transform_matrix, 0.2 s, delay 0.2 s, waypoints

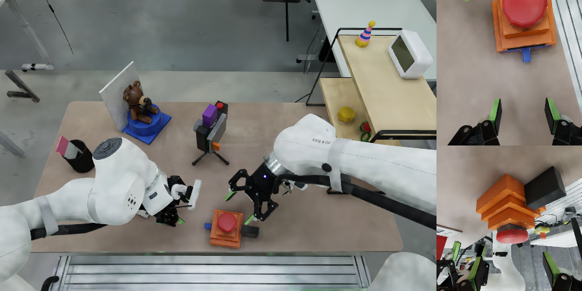R 256 -63 120, -44 58 -68, -79 -62 -2, 81. L 271 93 75, -8 -39 -92, -98 21 0, 62. Camera -2 3 879, 53 -2 -85, 0 -100 2
right matrix: 0.431 -0.786 -0.444 0.256 -0.528 -0.619 0.582 -0.063 -0.732 -0.017 -0.681 0.120; gripper: 0.081
left matrix: -0.188 -0.979 -0.082 0.271 -0.899 0.205 -0.386 0.093 0.394 0.001 -0.919 0.075; gripper: 0.062

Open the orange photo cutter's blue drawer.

right matrix: 0.361 -0.842 -0.400 0.254 -0.539 -0.539 0.648 -0.066 -0.761 -0.018 -0.648 0.118; gripper: 0.082
left matrix: -0.182 -0.980 -0.076 0.257 -0.903 0.197 -0.381 0.062 0.388 0.000 -0.922 0.068
